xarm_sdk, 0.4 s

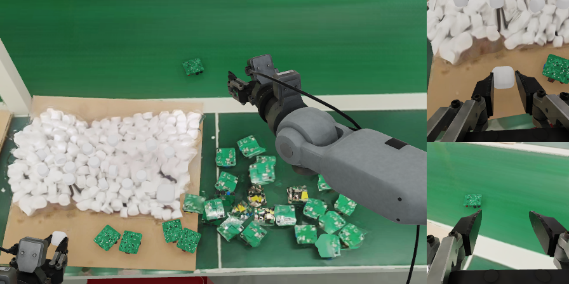R 782 -72 118, 81 24 -54, 28 -96 0, 59. L 455 294 51, 74 -13 -66, -17 -99 0, 25. Camera 109 16 1064, 47 -2 -88, -4 -100 0
right.set_servo_cartesian([781.8, -72.1, 118.0, -179.5, -57.5, 16.1])
right.set_gripper_position(497)
left.set_servo_cartesian([455.3, 294.4, 50.8, -180.0, -48.9, -9.6])
left.set_gripper_position(213)

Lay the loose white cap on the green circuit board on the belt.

right.set_servo_cartesian([759.8, -99.8, 143.8, -179.4, -57.7, 16.2])
right.set_gripper_position(504)
left.set_servo_cartesian([492.8, 268.3, 113.8, -179.9, -49.8, -10.8])
left.set_gripper_position(1)
